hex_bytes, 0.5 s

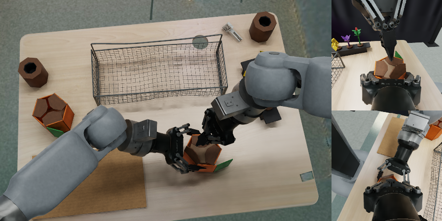R 79 940 241, -41 89 -19, -42 0 91, 0. L 102 1021 240, 82 57 -3, -4 0 -100, 82. Camera 1077, 0 94 33, 100 0 0

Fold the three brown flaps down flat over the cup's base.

7FA7909497228039A2FFF800800800800800800363
